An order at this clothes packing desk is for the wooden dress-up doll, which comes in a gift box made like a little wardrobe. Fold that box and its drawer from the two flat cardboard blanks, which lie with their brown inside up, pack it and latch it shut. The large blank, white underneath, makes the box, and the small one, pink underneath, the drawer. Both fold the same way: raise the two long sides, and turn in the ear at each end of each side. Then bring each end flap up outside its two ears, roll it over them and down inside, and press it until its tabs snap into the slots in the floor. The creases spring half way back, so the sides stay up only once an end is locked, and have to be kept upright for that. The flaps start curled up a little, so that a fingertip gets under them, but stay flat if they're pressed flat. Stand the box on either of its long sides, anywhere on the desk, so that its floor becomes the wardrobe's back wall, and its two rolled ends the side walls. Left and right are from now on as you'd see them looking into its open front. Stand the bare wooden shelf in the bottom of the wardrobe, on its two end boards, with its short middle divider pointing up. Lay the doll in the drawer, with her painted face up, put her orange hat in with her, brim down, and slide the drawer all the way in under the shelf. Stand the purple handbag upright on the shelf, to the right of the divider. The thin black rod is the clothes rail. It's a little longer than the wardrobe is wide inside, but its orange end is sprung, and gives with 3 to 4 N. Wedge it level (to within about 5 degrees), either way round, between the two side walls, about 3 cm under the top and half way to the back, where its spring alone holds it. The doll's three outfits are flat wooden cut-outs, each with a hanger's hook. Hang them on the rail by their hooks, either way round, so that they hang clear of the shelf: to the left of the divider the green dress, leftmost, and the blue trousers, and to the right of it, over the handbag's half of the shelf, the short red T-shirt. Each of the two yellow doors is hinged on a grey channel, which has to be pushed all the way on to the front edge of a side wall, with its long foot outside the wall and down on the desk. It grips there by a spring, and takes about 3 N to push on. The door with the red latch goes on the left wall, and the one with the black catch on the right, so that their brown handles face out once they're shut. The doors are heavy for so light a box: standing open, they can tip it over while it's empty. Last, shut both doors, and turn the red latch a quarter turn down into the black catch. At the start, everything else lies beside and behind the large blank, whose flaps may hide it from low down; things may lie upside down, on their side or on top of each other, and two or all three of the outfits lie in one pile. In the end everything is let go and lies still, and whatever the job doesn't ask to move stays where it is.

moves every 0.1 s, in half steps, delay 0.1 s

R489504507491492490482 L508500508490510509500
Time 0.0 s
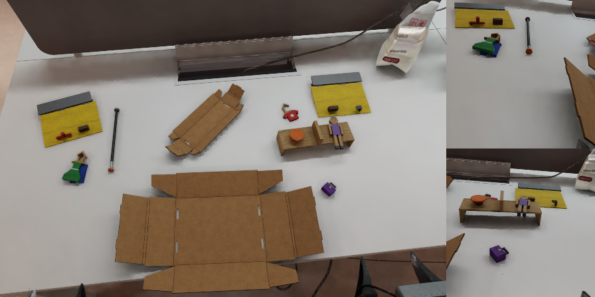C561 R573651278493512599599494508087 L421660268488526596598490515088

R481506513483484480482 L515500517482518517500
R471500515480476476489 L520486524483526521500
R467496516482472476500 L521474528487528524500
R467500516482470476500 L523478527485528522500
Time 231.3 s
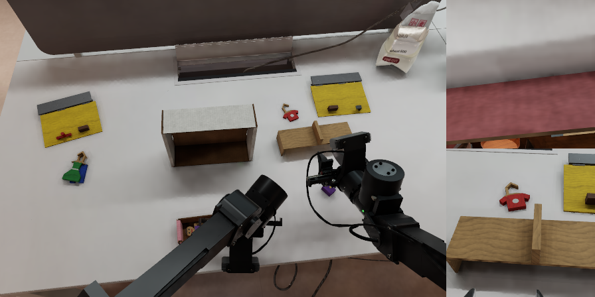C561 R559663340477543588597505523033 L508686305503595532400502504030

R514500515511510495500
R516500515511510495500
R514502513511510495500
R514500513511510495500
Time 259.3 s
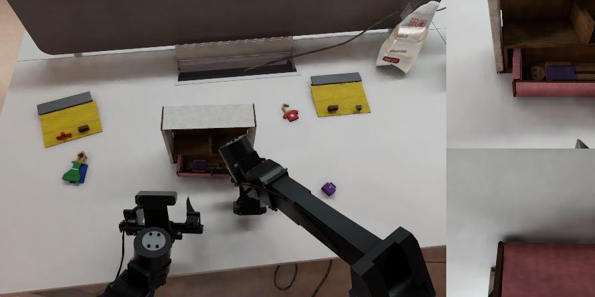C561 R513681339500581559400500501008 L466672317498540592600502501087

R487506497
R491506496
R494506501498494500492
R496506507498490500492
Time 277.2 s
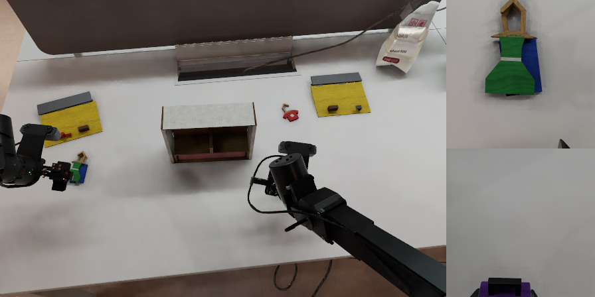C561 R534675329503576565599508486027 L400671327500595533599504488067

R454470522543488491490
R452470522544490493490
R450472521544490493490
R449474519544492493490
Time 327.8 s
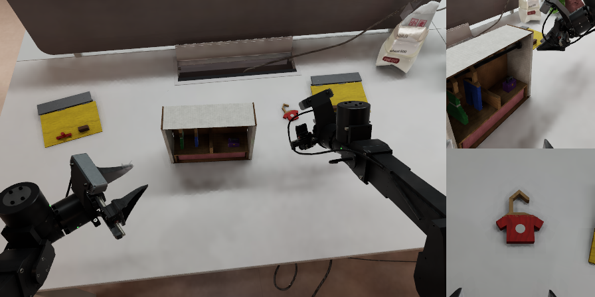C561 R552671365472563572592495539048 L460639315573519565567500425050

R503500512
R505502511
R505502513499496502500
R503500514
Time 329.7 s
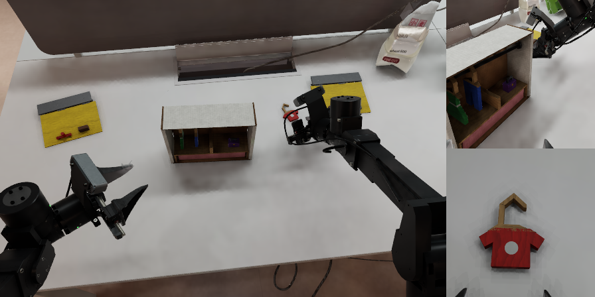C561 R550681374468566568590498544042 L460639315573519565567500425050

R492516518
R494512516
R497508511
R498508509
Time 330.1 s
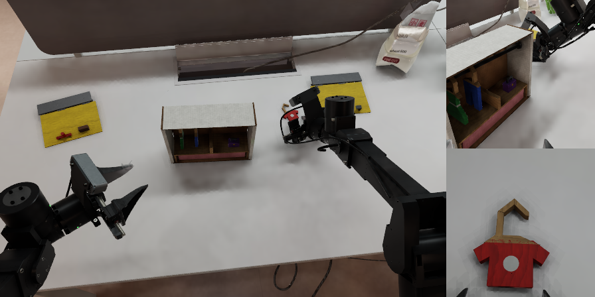C561 R549685377468565569590498544041 L460639315573519565567500425050

R499508511
R497508511
R495510512
R498508509
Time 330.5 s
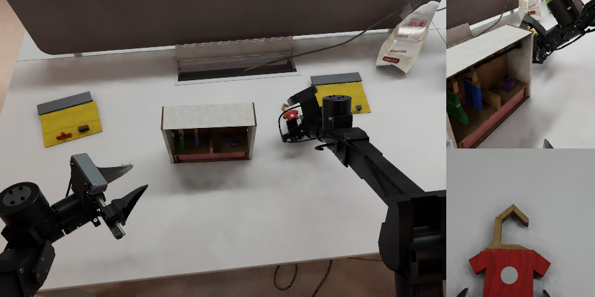C561 R548686379468565569589497545041 L460639315573519565567500425050

R501508504
R502508500
R501508498
R501508498
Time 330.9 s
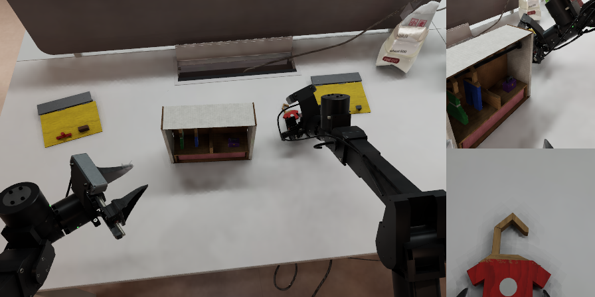C561 R548686380467564569589497545041 L460639315573519565567500425050

R501508498500502498460
R503508497500502498460
R506506499498502499473
R506506499498502499474
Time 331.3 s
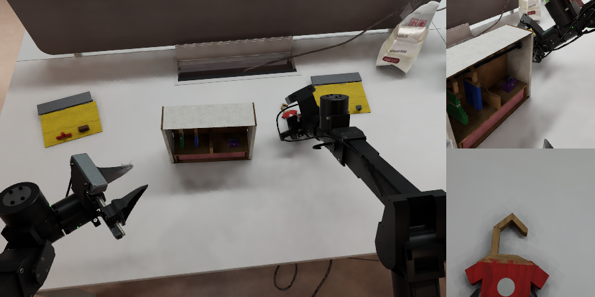C561 R547686380467564570589497545027 L460639315573519565567500425050

R505506497498502499474
R503506497
R503506497
R503506497
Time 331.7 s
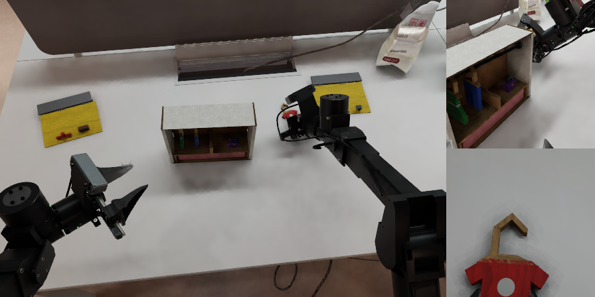C561 R547686380468564570589497545027 L460639315573519565567500425050

R501506498
R501504498
R501504498
R501504498
R501504498
R501504498
R501504498
R500504498
R500504498
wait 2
R501480498 L505496503486492495494
R501458498 L510488508475484490494
R500440498 L515484509466478488500
R495420505507498502490 L513482509466476486500
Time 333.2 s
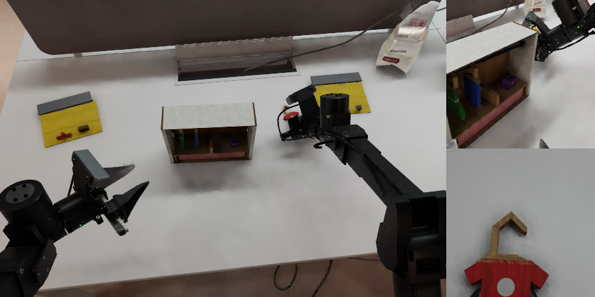C561 R548686378470568567590497543027 L461638316570523567571491430045

R486418485515494509490 L510488508468476487500
R479418464522492515490 L508490506472478488500
R473424459528490520490 L506490507477482491500
R468424461531490523490 L505490505479484491493
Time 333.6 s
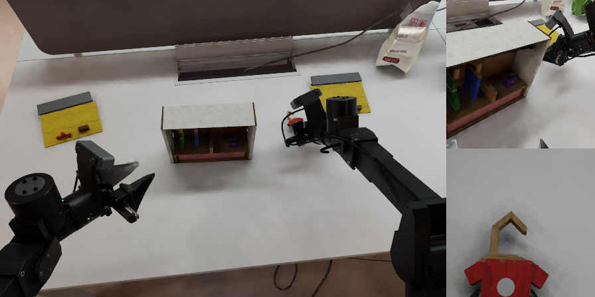C561 R549682369469570565590500543027 L463636317563532571578474443045

R467420457531490523490 L505490505482484492493
R466420461530488521490 L505490505484484492500
R463418460531488523490 L507488504484482492500
R464422455529488524490 L508486506481480490500
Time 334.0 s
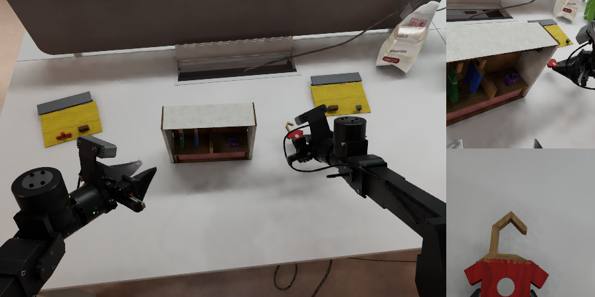C561 R547678357462562568589505545027 L464635318558537573581464454038

R463422458529488524490 L508486506481480490500
R455420460529486526490 L505488505482482492493
R450418457530484528490 L505490503484484494493
R447418460529484526490 L505490503486484493500
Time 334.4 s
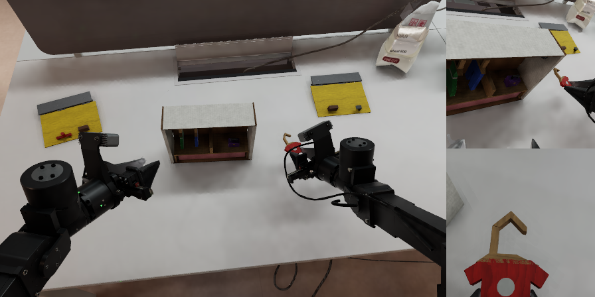C561 R544674346455555570587510548027 L466633319552542574583456466036

R445416460530482528490 L505492505484480492500
R444416456530482528490 L508488506482478492500
R444418458528482528490 L508490508482478492500
R437416462528480528490 L508492506482476492500
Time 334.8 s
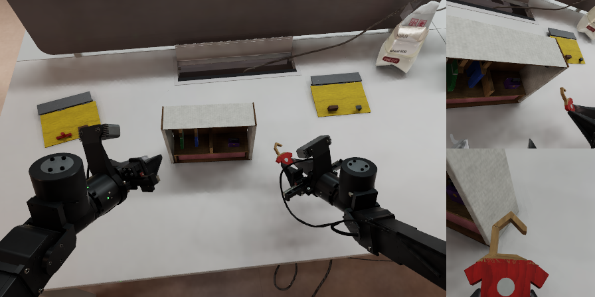C561 R536668334443542570581519555027 L467631320545548575584449482032

R431416464528478530490 L508494506479474491500
R434418467526480529490 L506492507482476492500
R433416469526478529490 L501498504488486495500
R429414472526478531490 L498504500496492499500
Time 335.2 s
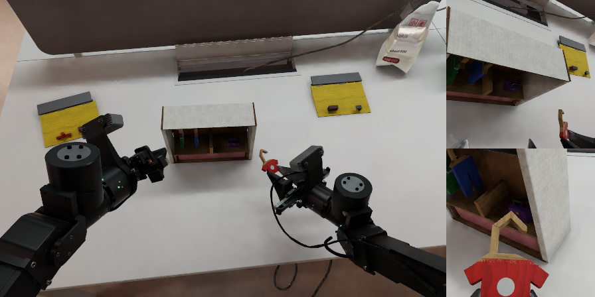C561 R526662327432530568574526563027 L469629322538554575582443499032

R434418473526478529490 L498504500
R431424478523476527490
R426426483521476528490
R426426485521476528490
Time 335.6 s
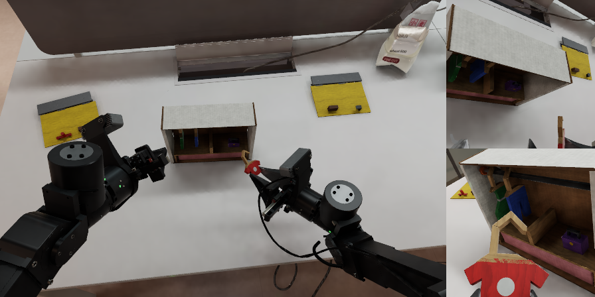C561 R515655323423516562563531571027 L469629322537554575582443501032

R425422490521476528490
R422424495521476526490
R426426494520476524490
R428430501520476524490
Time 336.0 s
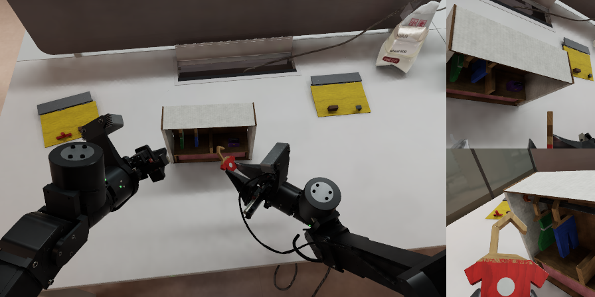C561 R502650323415504553551535578027 L469629322536555576582443502032

R428432510520478522490
R433436511519480520490
R455444501516484517490
R465446498516486515490
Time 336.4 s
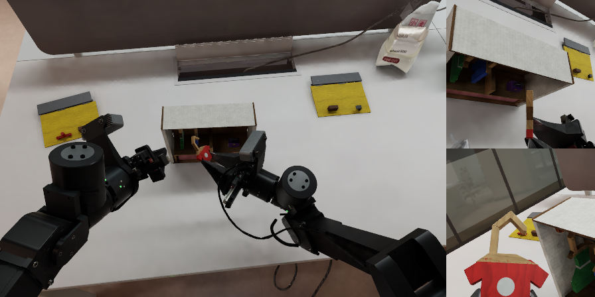C561 R490645326411495545541537584027 L469629322536555576582443502032

R467446498516486515490
R464446497518486514490
R469450493516486513490
R476452494516488513490
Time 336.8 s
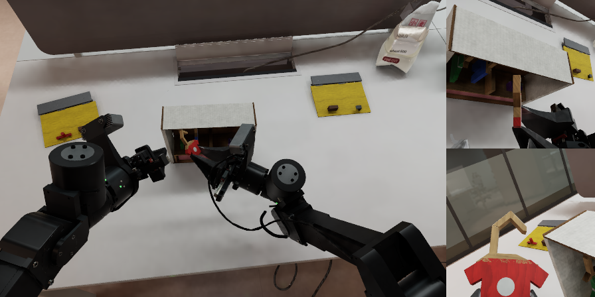C561 R484643328409491541535538586027 L469629322536554576582443501032

R480452493516488513490
R479454491515490511490
R481452490517490510490
R481454490517490510490
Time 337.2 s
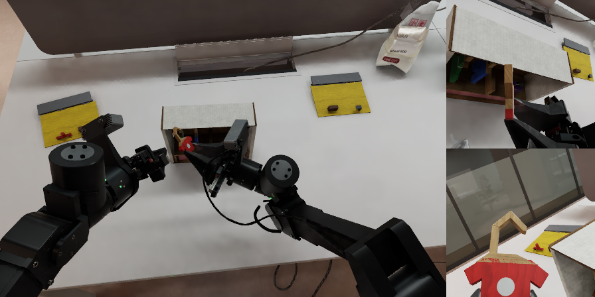C561 R481642330409489539532538587027 L469629322536554576582443501032

R483458490515490511490
R489460488515492509490
R492458485515492509490
R495458487515494509490
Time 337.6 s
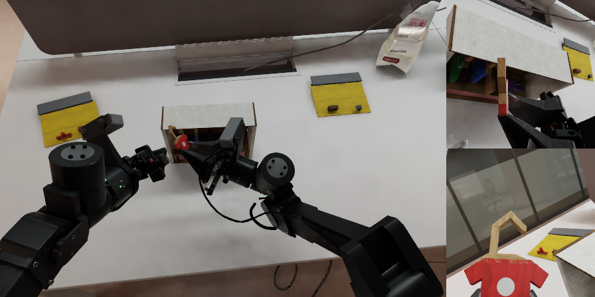C561 R479642330408488537530538587027 L469629322536554576582443501032

R497460486515494509490
R497460486515494509490
R497460486515494509490
R495468489512494505490
R498480492507496502490
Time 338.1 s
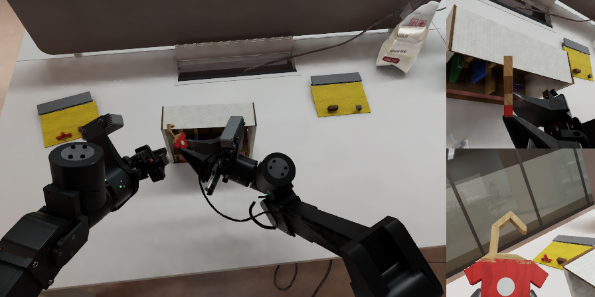C561 R479639329408484535528536589027 L469629322536554576582443501032

R499488496
R501490498
R502492500
R500494500
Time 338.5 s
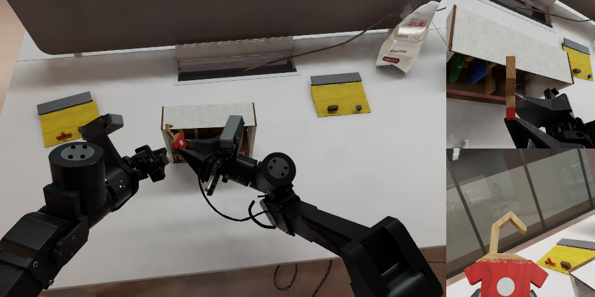C561 R479638329407483534526534590027 L469629322536554576582443501032

hold
hold
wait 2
L513508517501502498491
L524516531501502498491
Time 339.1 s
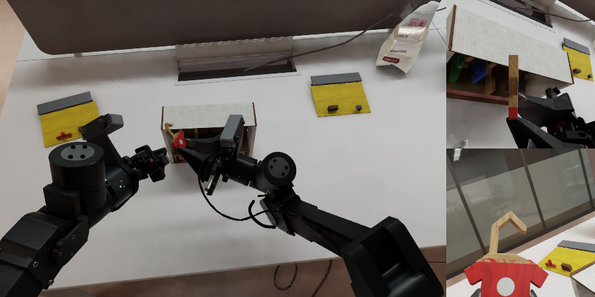C561 R479637329407482533526534590027 L469629322536554576582443501030

L525516533501502498495
L519508528
L515502525
L514502523
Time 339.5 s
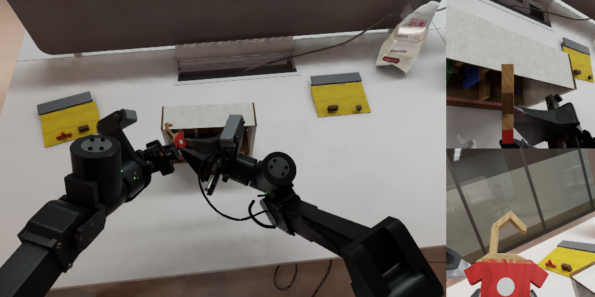C561 R479637329407482533526534590027 L473634327537554575582443501024

L511502518
L508500515
L505502513
L506502515
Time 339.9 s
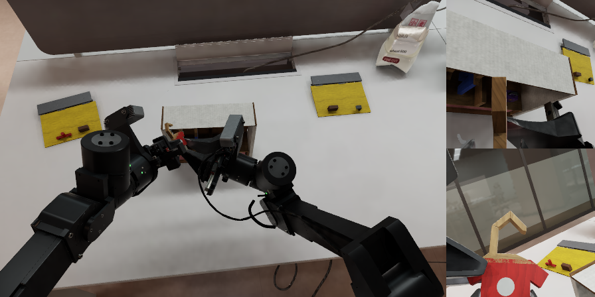C561 R479637329407483534526534590027 L475635330538554575582443500024

L506502515
L507502513
L504498509
L501496506
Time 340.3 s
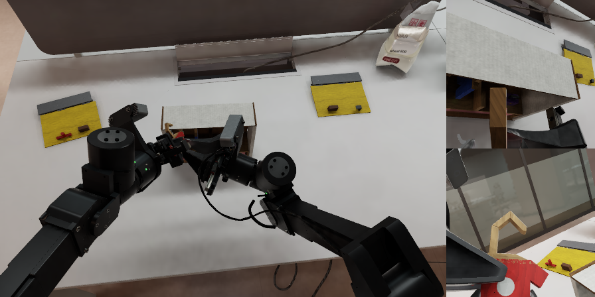C561 R479637329407483534526534590027 L476636332537554575582443500024

L501494504
L500496502
L500494502501500498477
L500496502501500498477
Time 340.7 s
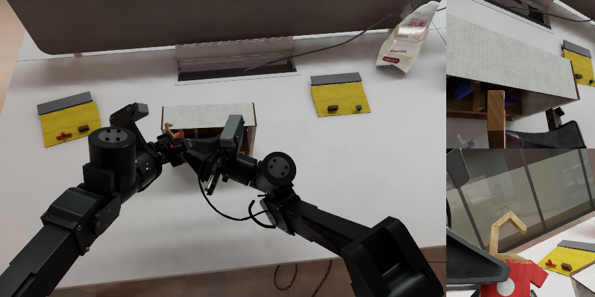C561 R479637329407483534526534590027 L476636332538554576582442500017

L500496502502500500490
L499498502502500500495
L499498502502500500495
L500498502502500500495
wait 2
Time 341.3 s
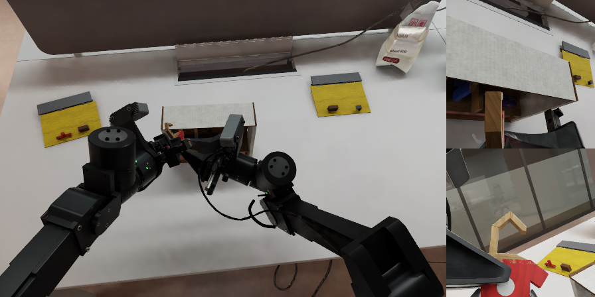C561 R479637329407483534526534590027 L476636333538553576582442500007

hold
hold
R500500498500500500518
R500500498500500500518
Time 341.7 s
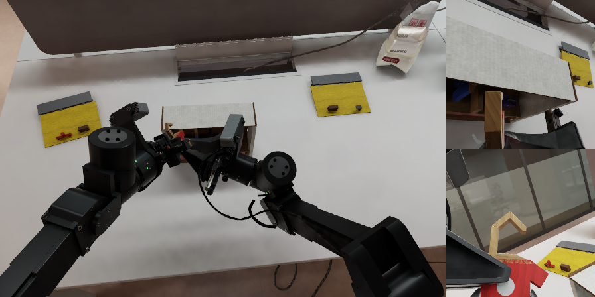C561 R479637329408483534527533590027 L477636333538553576581442500007

R500500498500500500515
L499506496
L499506496
L499506496
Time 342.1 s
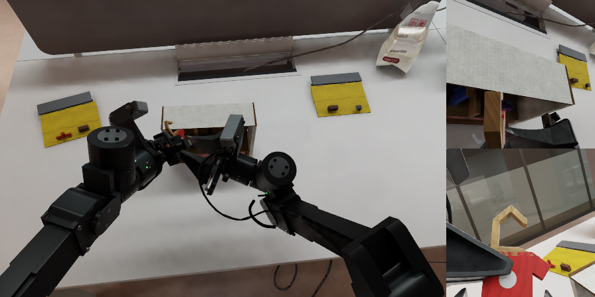C561 R479637329407483534527534590044 L477635333538552577581442499006

L499504496
L500504498
hold
R529506491
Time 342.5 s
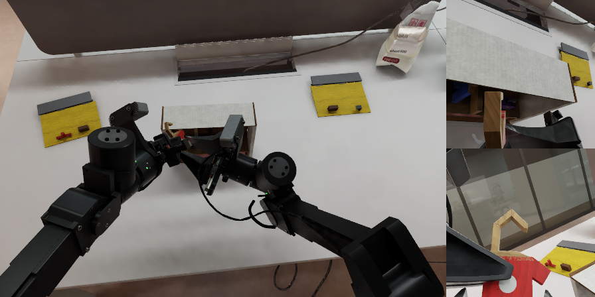C561 R479637329407483534527534590044 L476636333538553576581442500006

R555512482
R571512478
R575510479
R574504482494504493500 L511514503507496511495
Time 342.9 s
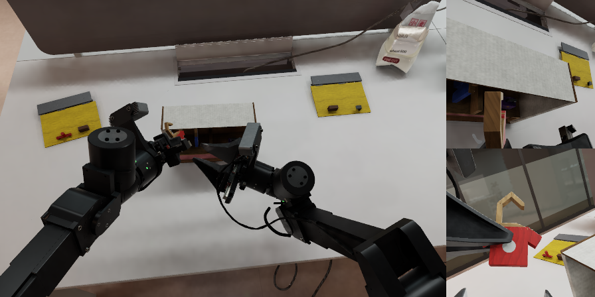C561 R489639325408483534527534590044 L476636333538553576581442500006

R575500486488510486500 L524528504515492521495
R554498495489510488500 L524522506517494518495
R555508497486510485500 L523520509517494520495
R564514492481512482500 L524520513522492523495
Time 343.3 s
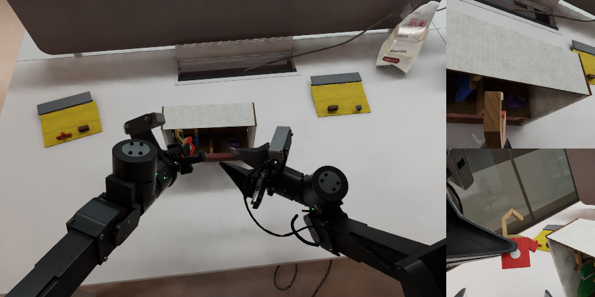C561 R501638322409490540534538586044 L480641333530551580587451498006

R557510496486510485500 L521520509519492520495
R557512496484510485500 L525522508517492518495
R564516492479510483500 L524520513520490522495
R558510494484508485500 L523520509517490520495
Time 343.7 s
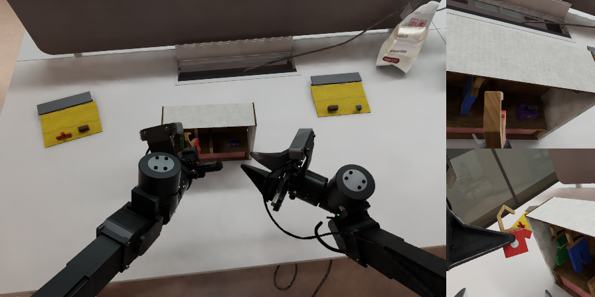C561 R513637320412502547543542580044 L484646334520546586593464498006

R562512493482508486500 L524522506517490520495
R567516487478508485500 L525522510519488520495
R559512489480508486500 L525520508517490518495
R532514494487504491500 L526524506517488520495
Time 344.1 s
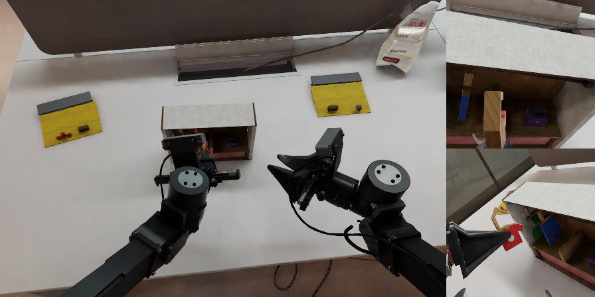C561 R526636319416514552552546572044 L489651335509540591598478500006

R507516496493498496500 L523522509519486520495
R500510498 L525522508517488518495
R500506500 L514504507513492509495
R500506500 L512496505510492506495
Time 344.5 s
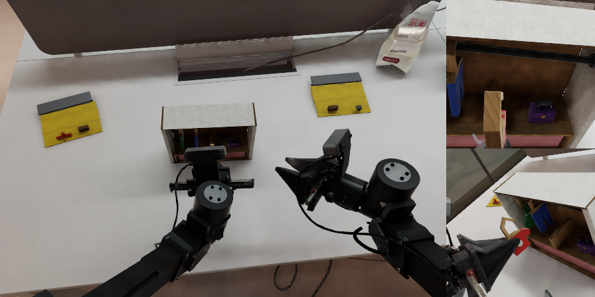C561 R528637318417518552554547569044 L492657336500533594600491503006

R500506500 L512500507510492506495
R500506502 L516508504508492508495
R500504502 L513508503508494506495
L511502503508494506495
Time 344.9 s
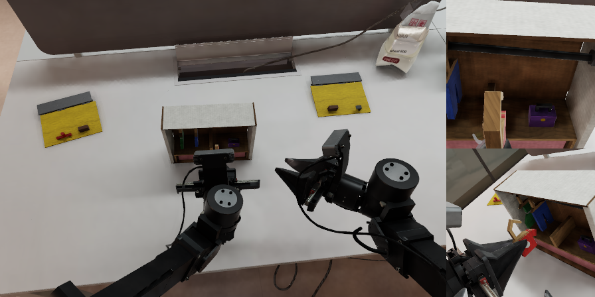C561 R528638318416519552554548570044 L495659337494528596600497508006

L511502503507494504495
L511504503507494504495
L511502501507496504495
L506498500504498501495
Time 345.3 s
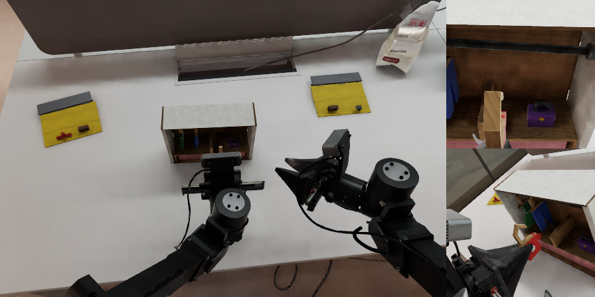C561 R528638318416519552554548570044 L496661337490525596599501510006

L504494501
L502492501
L502494501
L502494501
L502494501
hold
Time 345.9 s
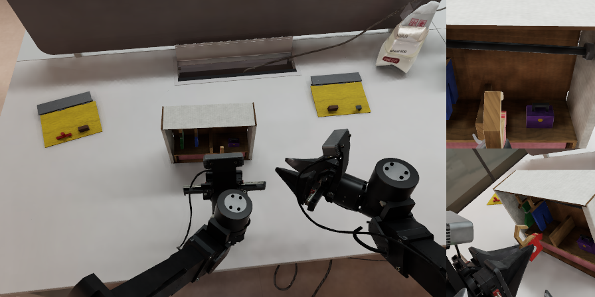C561 R528638318416519552554548570044 L497661337489524597599501511006

hold
hold
L502500516
L502500534496500499495
L500504543494500500495
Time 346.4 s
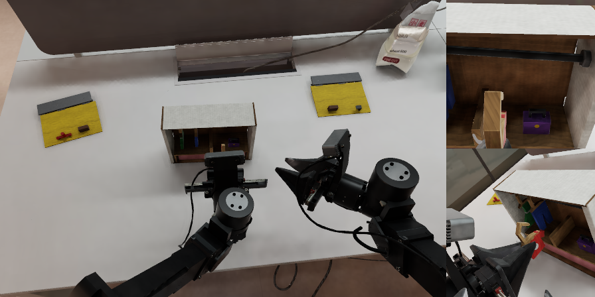C561 R528638318416519552554548570044 L497660338489523597599501511006

L502508543492502500495
L502512543490502500495
L502510543490504500495
L504508526492504502495
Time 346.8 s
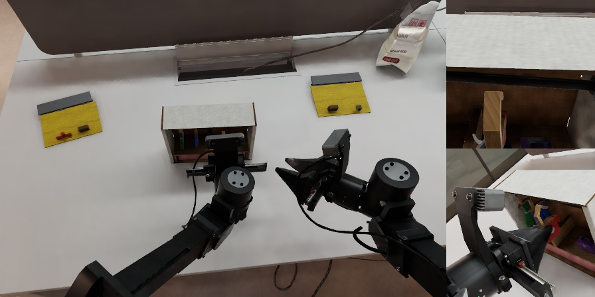C561 R528638318416519552554548570044 L498660348489526596599500511006

L500510508
L500508500
L502506508
L499504515
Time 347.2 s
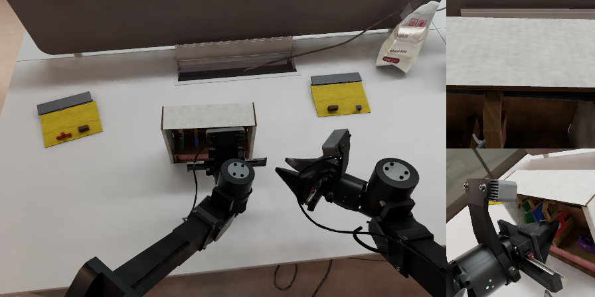C561 R528638318416519552554548570044 L498660350489528595599501511006

L499504519
L497504519
L499506519
L498506517
